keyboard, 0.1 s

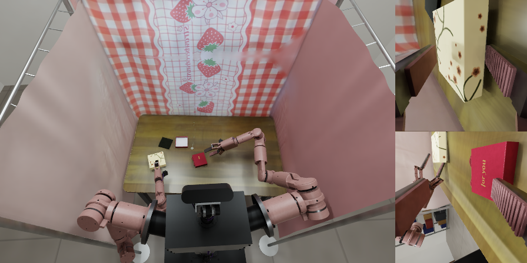R 47 1232 611, -87 47 -16, 46 88 9, 64. L -275 1291 553, -21 54 81, 14 84 -52, 53. Camera 1330, -1 85 53, 100 1 0

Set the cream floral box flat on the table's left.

L> d1 f1 s3
